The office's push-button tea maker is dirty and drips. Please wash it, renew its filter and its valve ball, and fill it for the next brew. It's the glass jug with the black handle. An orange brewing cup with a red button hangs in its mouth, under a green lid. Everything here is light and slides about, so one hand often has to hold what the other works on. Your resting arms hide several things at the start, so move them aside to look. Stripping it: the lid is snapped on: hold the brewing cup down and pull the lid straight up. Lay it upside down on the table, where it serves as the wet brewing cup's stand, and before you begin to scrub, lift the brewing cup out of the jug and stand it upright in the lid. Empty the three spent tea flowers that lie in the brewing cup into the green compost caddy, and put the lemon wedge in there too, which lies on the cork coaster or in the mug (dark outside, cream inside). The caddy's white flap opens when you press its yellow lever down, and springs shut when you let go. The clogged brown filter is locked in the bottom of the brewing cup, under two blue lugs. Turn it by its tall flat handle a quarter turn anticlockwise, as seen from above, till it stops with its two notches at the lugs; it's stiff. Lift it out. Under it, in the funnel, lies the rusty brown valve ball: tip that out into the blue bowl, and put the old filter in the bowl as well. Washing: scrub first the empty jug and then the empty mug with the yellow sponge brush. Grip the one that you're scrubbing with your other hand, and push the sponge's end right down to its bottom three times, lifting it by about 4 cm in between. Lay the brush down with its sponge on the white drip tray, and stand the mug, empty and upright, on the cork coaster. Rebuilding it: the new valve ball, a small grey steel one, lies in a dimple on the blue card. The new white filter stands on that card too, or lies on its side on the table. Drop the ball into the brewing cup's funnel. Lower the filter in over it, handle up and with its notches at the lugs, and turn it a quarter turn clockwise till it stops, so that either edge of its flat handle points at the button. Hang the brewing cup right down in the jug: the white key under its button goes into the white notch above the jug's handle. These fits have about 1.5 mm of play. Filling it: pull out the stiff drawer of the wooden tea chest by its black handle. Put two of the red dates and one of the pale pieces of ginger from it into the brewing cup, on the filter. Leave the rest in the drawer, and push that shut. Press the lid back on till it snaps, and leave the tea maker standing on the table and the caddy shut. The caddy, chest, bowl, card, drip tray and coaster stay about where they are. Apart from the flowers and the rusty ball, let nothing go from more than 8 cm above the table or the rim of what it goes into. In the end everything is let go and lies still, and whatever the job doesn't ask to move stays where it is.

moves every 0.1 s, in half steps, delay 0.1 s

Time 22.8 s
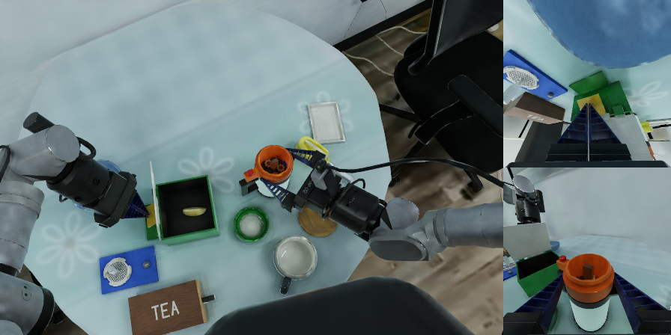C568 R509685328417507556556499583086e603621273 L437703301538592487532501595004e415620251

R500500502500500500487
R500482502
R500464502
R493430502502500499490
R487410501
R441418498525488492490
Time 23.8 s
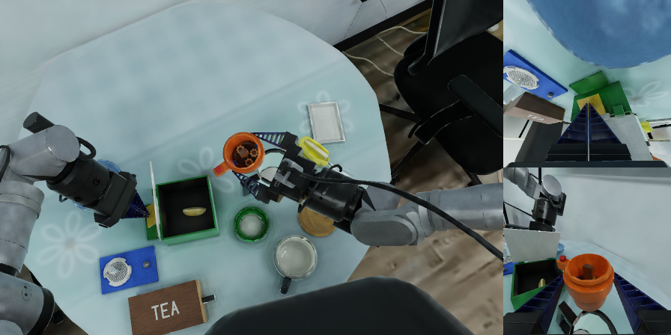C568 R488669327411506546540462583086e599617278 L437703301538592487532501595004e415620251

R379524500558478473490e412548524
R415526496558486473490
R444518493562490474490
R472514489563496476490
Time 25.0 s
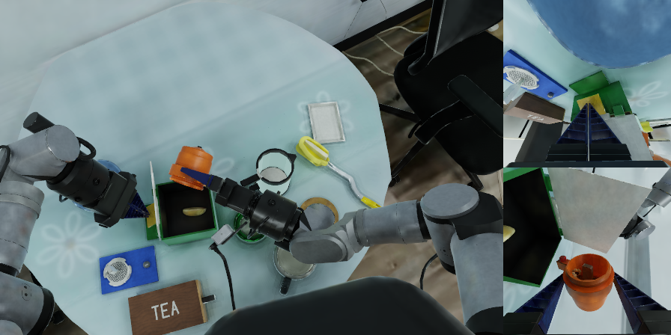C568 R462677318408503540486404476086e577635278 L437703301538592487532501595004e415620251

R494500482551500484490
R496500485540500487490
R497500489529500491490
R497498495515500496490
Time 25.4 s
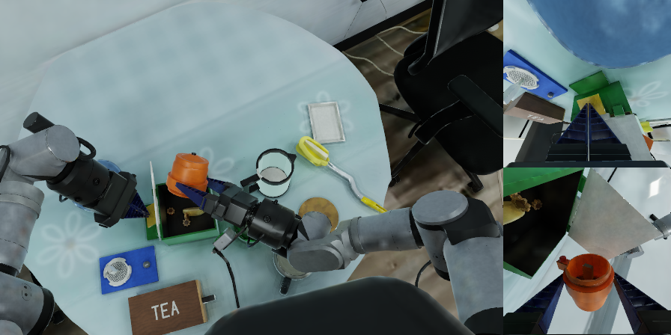C568 R461677314408500540476419446086e575638276 L437703301538592487532501595004e415620251

hold
hold
hold
hold
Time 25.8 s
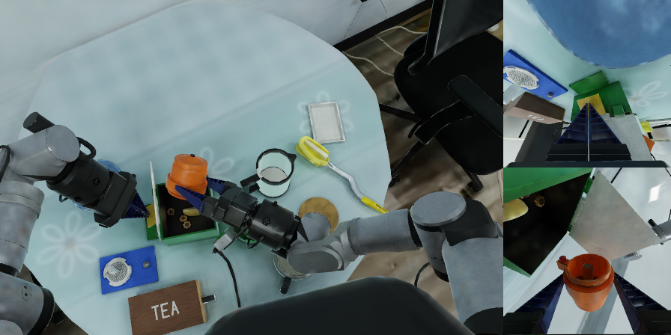C568 R461677314408500540475422443086e575638276 L437703301538592487532501595004e415620251

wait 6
R502500507485500504490
R503498511469500511490
R507496520451500517490
R508496525435500521490
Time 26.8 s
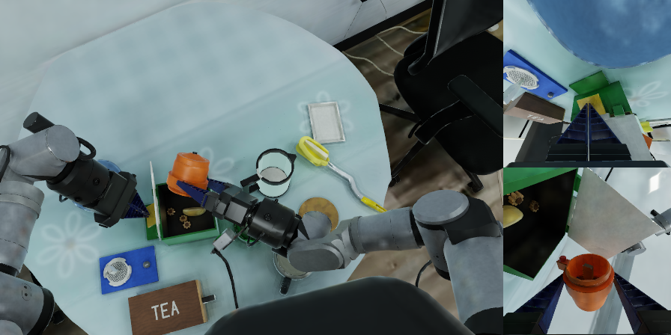C568 R461677316408501540480411458086e576637277 L437703301538592487532501595004e415620251

R508494527431500522490
R506492526430500524490
R508490525430500524490
R508488525433500523490
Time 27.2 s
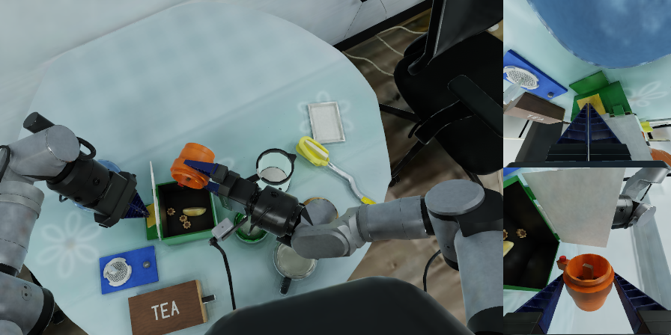C568 R463676321408506539498400510086e579632279 L437703301538592487532501595004e415620251

R509484521433500523490
R510482517433500523490
R523486497435500521490
R536488480438500520490
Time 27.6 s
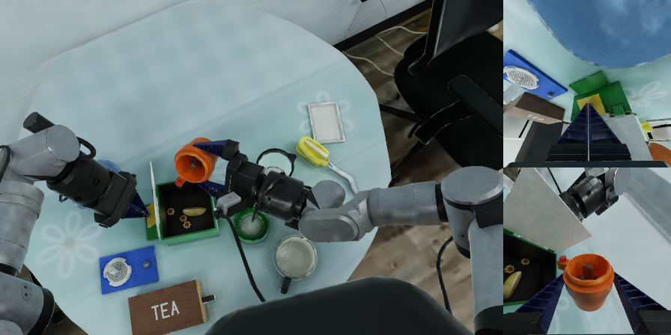C568 R466674324407508535515420558086e583626282 L437703301538592487532501595004e415620251

R556496446444498519490 L496488499
R573498421449496516490 L490478498
R582506407447498516490 L492460498
R580502408449498516490 L500448500
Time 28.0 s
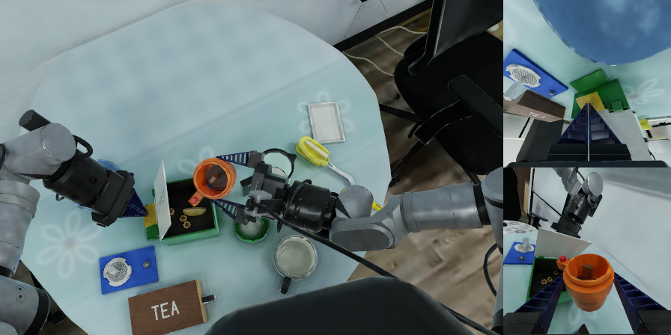C568 R478672313405508531524454585086e595620279 L437700301538591487531500595004e413619250

R580504406451498515490 L510456502
R582504409451498515490 L514470501
R565504425460498513490 L507470498
R548504448471500508490e537490468 L499460498
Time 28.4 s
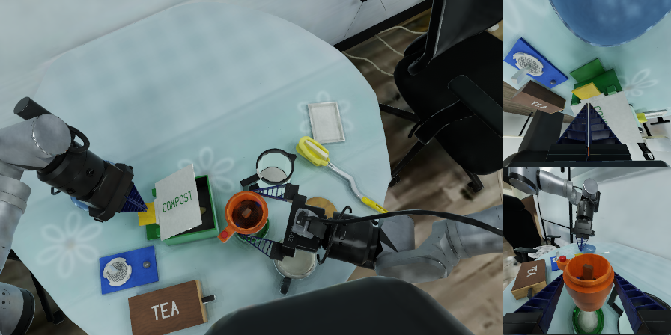C568 R495673294404507526525490596086e607614273 L439691302538591487531500595004e410616249

R525502475485500503490e525500473 L518446494506520501515
R510504494 L544434488510542502515
R502500500 L563436486514558503508
R502502499 L568446483515564506500
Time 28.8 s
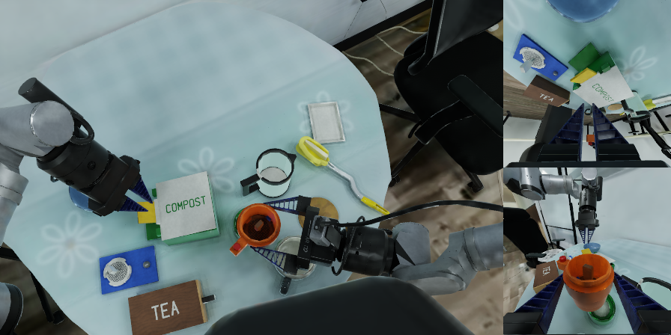C568 R499673289403507525525499597086e611613269 L445680300535592484550496587018e409611250

L571454480515564506500e519464525
L568454482517564506500e522458528
L566460483517566506500
L570464482515566506500
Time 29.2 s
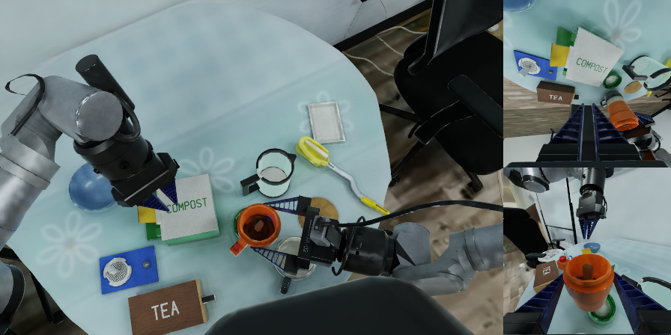C568 R499673289403507525525499597086e611613269 L461670297524595482584489553019e414604255

Re506506491 L568470483515564506500
Re507506489 L568474483517564506500e542460529
L568480483517564506500e545456527
L565484485517564508500
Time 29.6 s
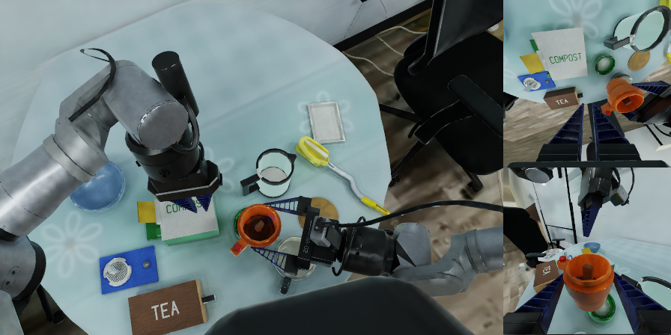C568 R499673289404507525525499597086e612614268 L476664293513598484599488507019e423599261

L568490483517564506500
L568492483515564506500
L567494485515564506500e557468518
L567496485517564506500e558462514
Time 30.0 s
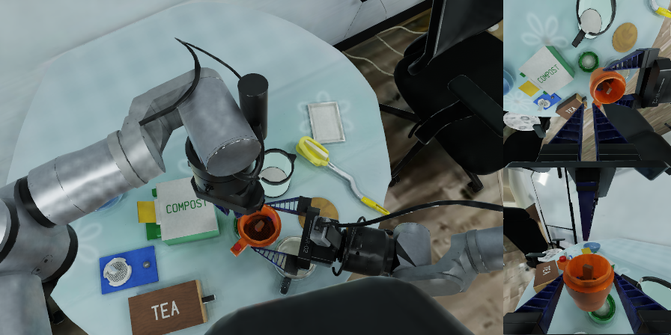C568 R499673289404507525525499597086e612614268 L491661290504600492591493458019e434595266

L550498489515550506500
L537500492509536504500
L515500499505518503500
Le504488499
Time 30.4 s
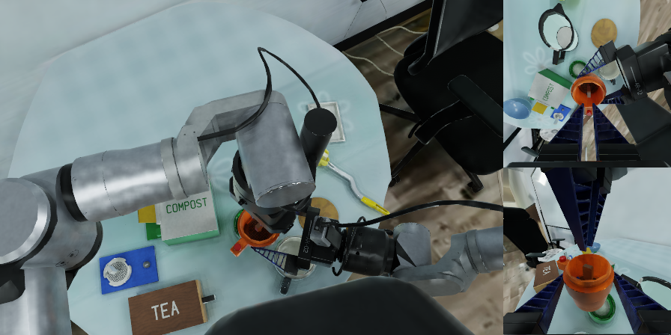C568 R499673289404507525525499597086e612614268 L502661288501600500572500431019e443590268

L495500503
L495500503
L496502501
L496502501
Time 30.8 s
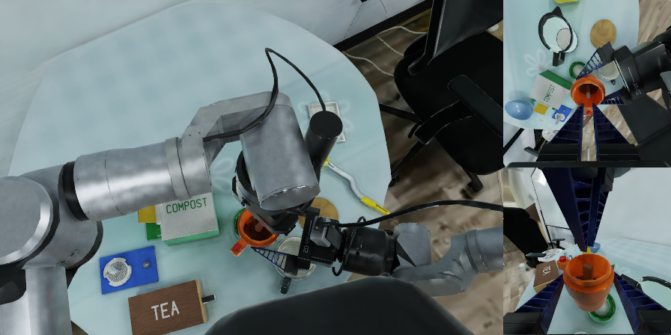C568 R499673289404507525525499597086e612614268 L502661288500600501571500430019e444589268

L496500501
L496500501
L496502501
L496502501
L496500501
L496500501
L496500501
L496500501
L496500501
L496502501
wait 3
L498520500500498502500
L499538498
L501550494500498502500
L499554496
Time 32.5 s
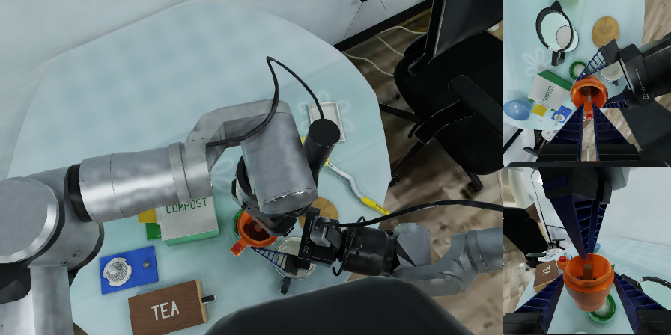C568 R499673289404507525525499597086e612614268 L501665288499600501572502431019e444591268

L499544494
L499530496
L502514499
L502506499
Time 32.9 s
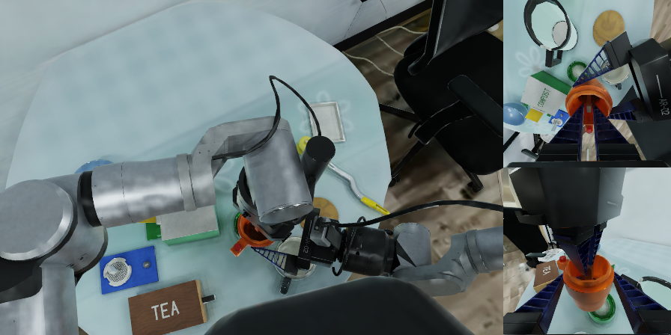C568 R499673289404507525525499597086e612614268 L501673287498600501572502431019e444594269

hold
hold
hold
L500502502500498500481
L500502500500500500481
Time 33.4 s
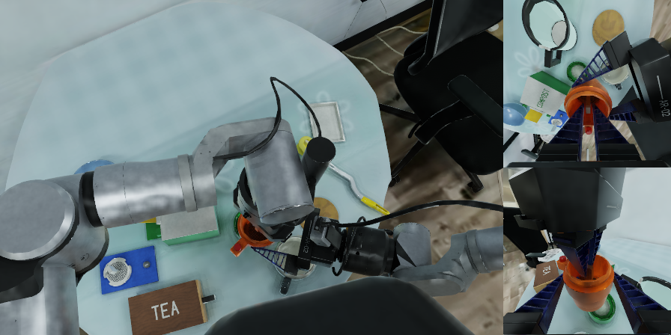C568 R499673289404507525525499597086e612614268 L501673287498600501572502431013e445595269

L500502500500500500493
L500502500500500500493
L500500500500500500493
L500500500500484500493
L500502500500468500493
L500502500500448500493
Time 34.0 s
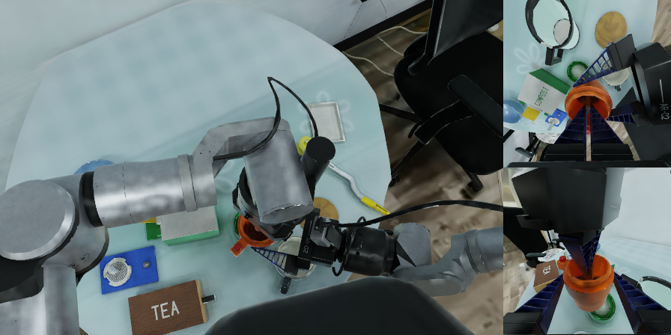C568 R499673289404508525525499597086e612614268 L501673287498600501578502438008e444595269

L500500500500430498493
L500500500500426498493
L498500500502428500493
L498500500502428500493
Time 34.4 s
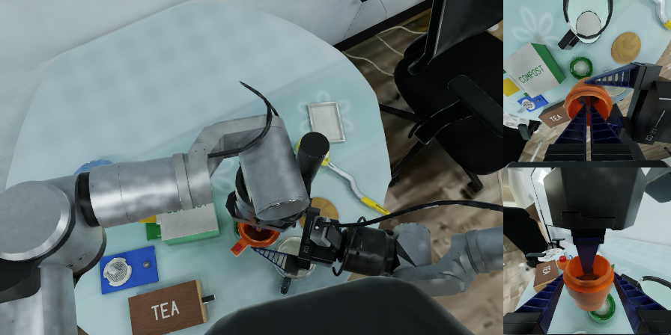C568 R499673289404508525525499597086e612614268 L502673287498600501599502484008e443595268

L498500500500428498493
L498500500500428498493
L498500500500428500493
L498500500500428500493
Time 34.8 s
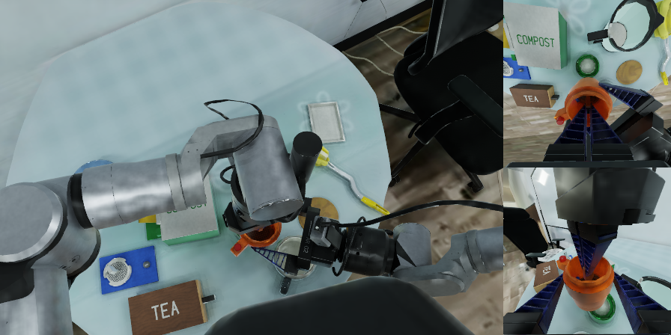C568 R499673289404507525525500597086e612614268 L502673287498600501592501539008e441595268

L498502500502428500493
L498502500502444500493
L498500500500460500493e494514499
L498494500500486500493e496510499
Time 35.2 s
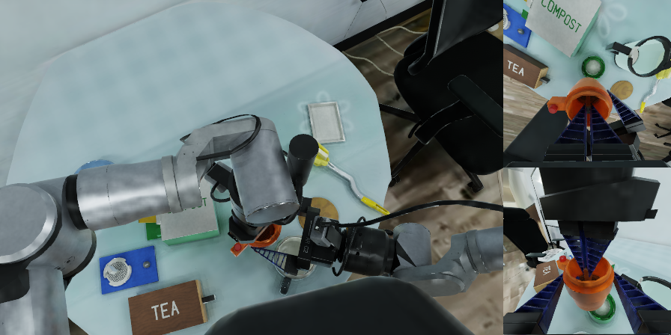C568 R499673289404507525525500597086e612614268 L502673288498600501564501577008e440595268

L498488500500510500493
L500466500500510500493
L500446500
L502424500
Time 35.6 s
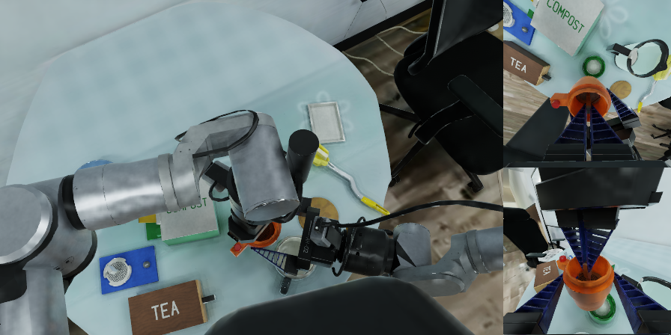C568 R499673289403507525525500597086e612614268 L502669287498600500564501577008e440595268

L502410500
L501424502
L501444502e503450495
L475470510502494500493e478460489
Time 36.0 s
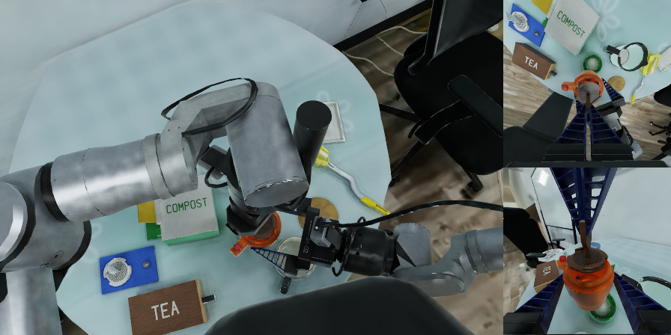C568 R499673289404507525525500597086e612614268 L502654287498600500564501577008e439587267

L447488522506488501493
L413504526506482499493
L391510533508478500493
L380520537508474500493
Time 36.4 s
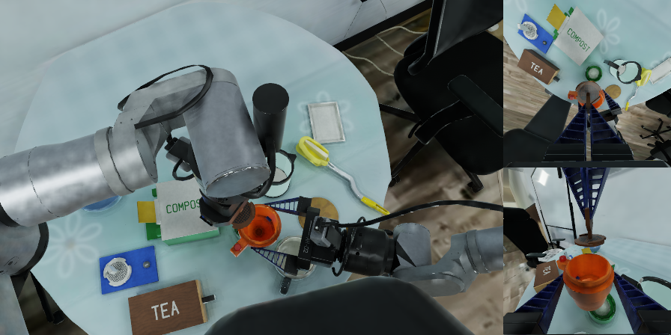C568 R499673289404507525525500597086e612614268 L489651292498600504556498583008e430583263

L385528534506474499493
L385540532506476499493
L391548533508478500493
L392556531506476499493
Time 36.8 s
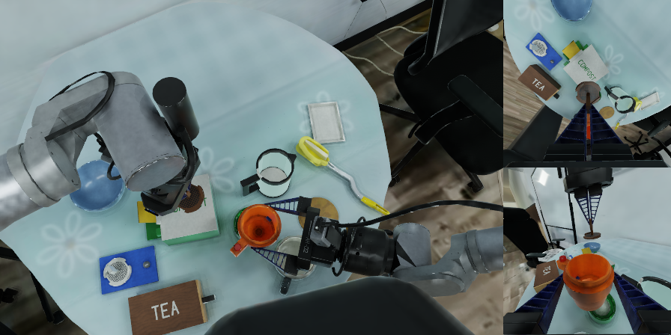C568 R499673289404507525525500597086e612614268 L465658301497599510540492591008e413585255

L394558530506476499493
L390558531506476499493
L392558531506476499493
L389560533506476499493
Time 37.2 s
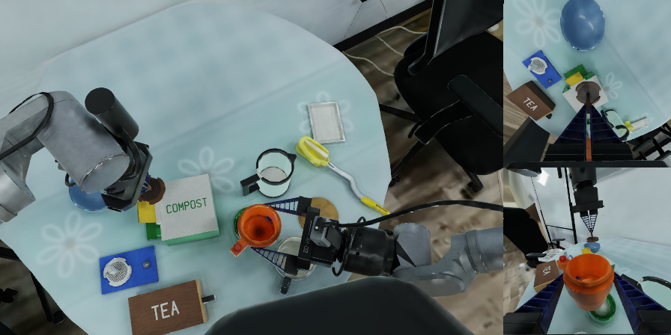C568 R499673289404507525525500597086e612614268 L442669308495599515524486596008e403591247

L392560531506476499493e479540476
L387558532506474499493e484544480
L391556533506474499493
L398560531506476499493
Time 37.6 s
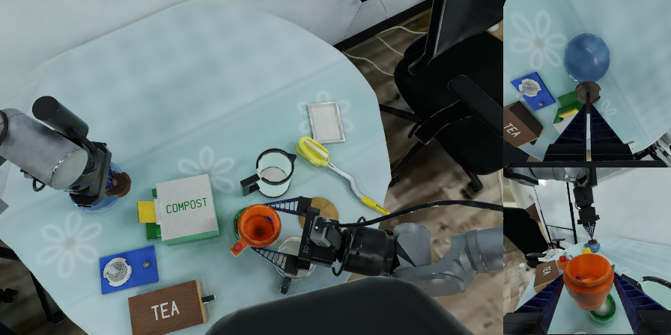C568 R499673289404507525525500597086e612614268 L420681316493598520507481598008e400598242

L409564529506480499493
L441570515502486500493
L474572504500494500493
L496558499
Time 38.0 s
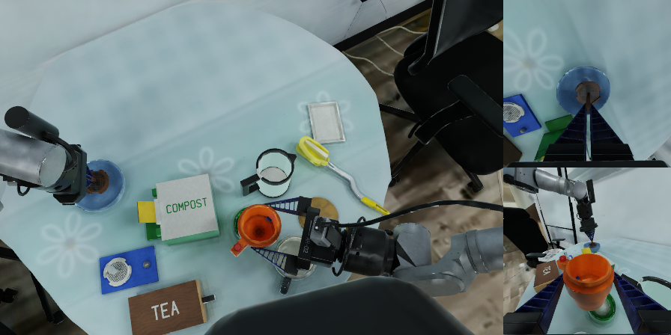C568 R499673289404507525525500597086e612614268 L405695321490597522495477597008e401605243

L495542497
L498518500
L499506498
hold
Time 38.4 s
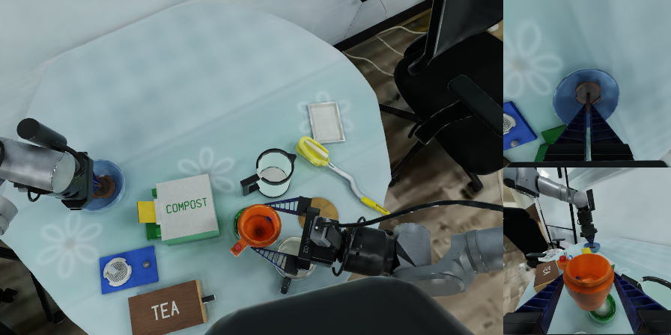C568 R499673289404507525525500597086e612614268 L404702321491597522495478597008e403609244

hold
R486496523500492500490 L500500500500500500523
R473494545500484500490 L500500500500500500523
R455488577502472499490 L500500500500500500517
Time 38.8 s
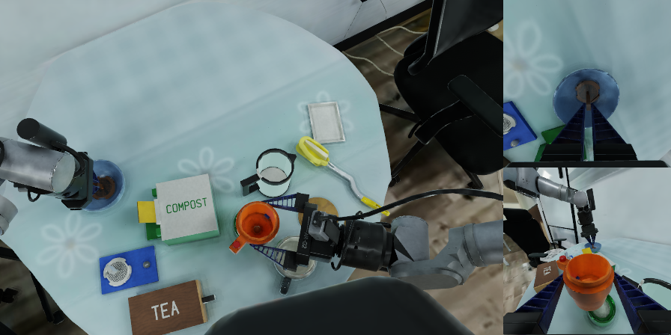C568 R497672292403507521521501598086e609613271 L404702321491597522495478597020e403609244

R445488598503462497490
R441482615507460498490 L501482496
R442488612505460495490 L502466492
R455492592507470496490e384528536 L514436491501506502540
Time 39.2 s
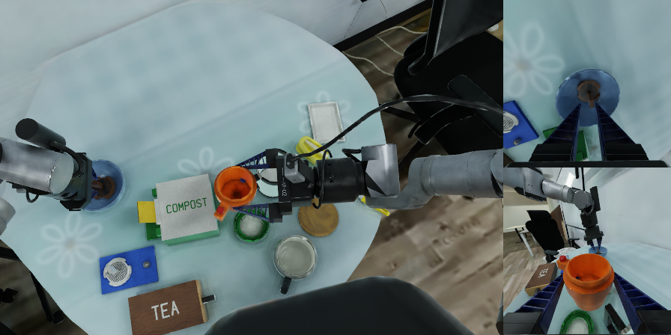C568 R486670310401508494494502600086e590609286 L404700319490597521495478597030e401607243

R468494574507478496490e400546513 L529416489503510503540
R486498542502492499490 L567412496505532512540
R498500518 L597418499506552518540
L617420500506560518527
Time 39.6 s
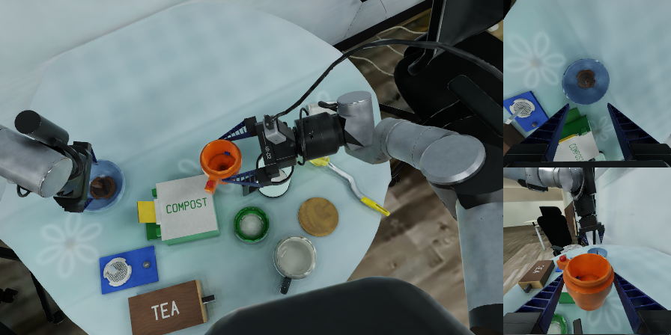C568 R480668322402510481481499598086e572615290 L413685318488596525511476596084e398599240

L608420497507558520511
L610420498507558522500e517484523
Re507512496 L610422498507560522500e524488530
Re507512496 L615422499508560518500
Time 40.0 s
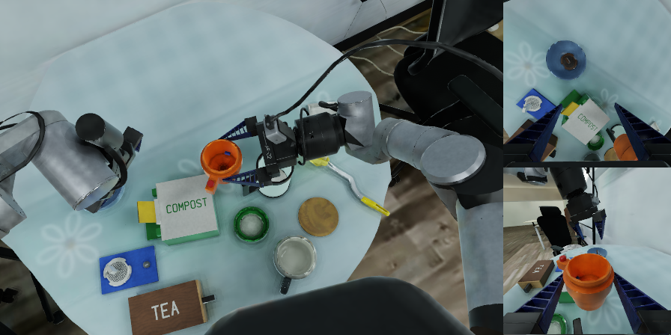C568 R480669321403511480480499598086e572615290 L435669317486593535554478581103e401593244

R501498504 L612422498507560520500
L617438500509562523500
L620454498509562523500
L619484494507564524500
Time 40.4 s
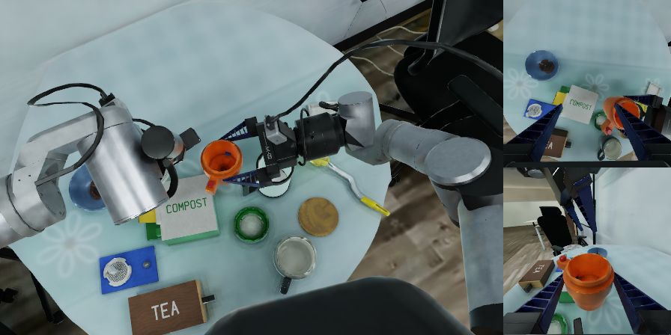C568 R480668322402510481481499598086e573616289 L459655316490588546586485548103e409589252

L618504498508564525500e563518546
L592520495506550518500e551528535
L569526494503536511500
L532516495501518506500
